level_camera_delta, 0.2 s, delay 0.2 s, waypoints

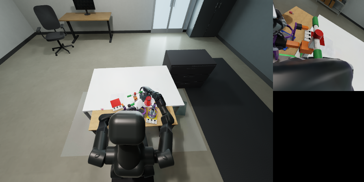R 39 923 727, -86 50 -4, -29 -43 85, 17, tips -53 95 164, -58 131 177, -50 91 113, -69 94 108, -86 95 101. L 18 981 621, -32 67 67, 90 0 43, 21, tips -5 118 151, -4 164 160, 16 107 102, 27 112 103, 43 113 105. Camera 1141, 0 78 63, 100 0 0

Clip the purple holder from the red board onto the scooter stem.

R500500501500500500483 L497500507501502500479t500500500i500500500
